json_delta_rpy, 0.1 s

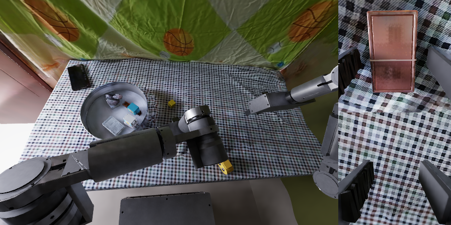R 511 -358 98, 21 2 -98, 11 -99 0, 44. L 450 -30 16, 16 4 -99, 26 -97 0, 66. Camera 265 51 580, 46 -9 -88, -6 -100 7

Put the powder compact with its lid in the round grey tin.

{"right": {"grip": 0.44}, "left": {"position": {"x": -1.0, "y": 0.0, "z": -0.2}, "grip": 0.38}}
